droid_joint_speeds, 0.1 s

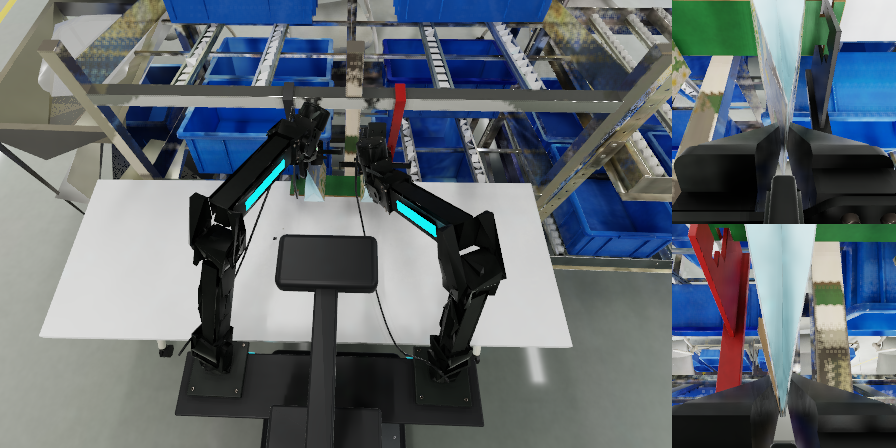R joints 26 105 70 0 22 13, 492 -93 230, 83 0 -56, 0 100 1, 3. L joints -23 119 106 -47 -11 -21, 491 72 225, 52 0 -85, 0 100 0, 3. Camera -115 -28 1004, 46 3 -89, 3 -100 -1

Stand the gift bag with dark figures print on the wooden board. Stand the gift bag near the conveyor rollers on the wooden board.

[0.00, -0.02, -0.02, 0.01, 0.00, 0.00, 1.00, 0.00, 0.00, 0.00, -0.01, 0.00, 0.00, 1.00]
